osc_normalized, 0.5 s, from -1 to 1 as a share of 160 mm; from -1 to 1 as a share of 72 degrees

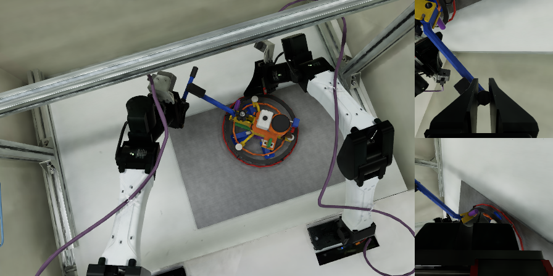R 502 -144 94, 28 76 -59, 30 -65 -69, 0. L 486 67 196, 62 -63 -48, 56 77 -30, 16. Camera 233 70 956, 18 -5 -98, -28 -96 0

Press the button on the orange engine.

[0.011, 0.068, -0.032, 0.000, 0.000, 0.000, 1.00, -0.006, -0.007, -0.010, 0.001, 0.005, -0.001, 1.00]
